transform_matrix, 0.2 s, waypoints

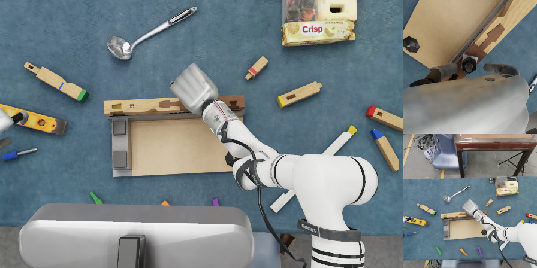R 466 -20 133, 0 1 -100, 72 70 0, 45, tips 3 94 124, -9 132 148, -17 78 93, -35 75 87, -51 83 81. L 373 368 213, -1 -28 -96, 75 -64 18, 40, tips -1 87 125, 19 123 151, 18 80 75, 34 84 73, 51 87 68. Camera 226 -42 1136, 15 0 -99, 0 -100 0
right matrix: -0.699 0.716 -0.004 0.466 0.716 0.699 0.006 -0.020 0.007 0.002 -1.000 0.133; gripper: 0.045; thumb: 0.003 0.094 0.124; index: -0.009 0.132 0.148; middle: -0.017 0.078 0.093; ring: -0.035 0.075 0.087; little: -0.051 0.083 0.081
left matrix: 0.666 0.746 -0.009 0.373 0.715 -0.642 -0.279 0.368 -0.214 0.179 -0.960 0.213; gripper: 0.040; thumb: -0.001 0.087 0.125; index: 0.019 0.123 0.151; middle: 0.018 0.080 0.075; ring: 0.034 0.084 0.073; little: 0.051 0.087 0.068

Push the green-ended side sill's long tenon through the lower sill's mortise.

right matrix: -0.698 0.716 -0.003 0.466 0.716 0.698 0.007 -0.021 0.007 0.002 -1.000 0.147; gripper: 0.042
left matrix: 0.652 0.758 0.023 0.388 0.743 -0.633 -0.220 0.366 -0.152 0.160 -0.975 0.202; gripper: 0.056; thumb: 0.000 0.085 0.128; index: 0.019 0.127 0.152
